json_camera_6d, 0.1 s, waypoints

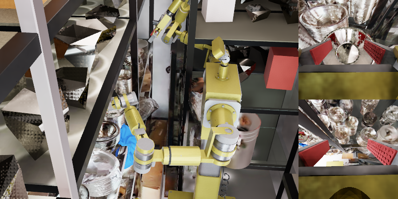R 7 -374 2078, -55 65 52, 14 -55 82, 83. L -204 49 1914, -15 9 98, 98 -11 16, 75. Camera 1263, 0 -83 -56
{"right": {"position": [0.007, -0.374, 2.078], "rotation": [-0.823, -0.527, -0.213, 0.138, -0.548, 0.825], "gripper": 0.083}, "left": {"position": [-0.204, 0.049, 1.914], "rotation": [-0.119, -0.990, 0.075, 0.981, -0.105, 0.163], "gripper": 0.075}}

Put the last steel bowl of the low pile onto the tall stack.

{"right": {"position": [0.007, -0.374, 2.078], "rotation": [-0.822, -0.527, -0.214, 0.137, -0.549, 0.825], "gripper": 0.030}, "left": {"position": [-0.204, 0.049, 1.914], "rotation": [-0.121, -0.989, 0.080, 0.980, -0.106, 0.167], "gripper": 0.025}}
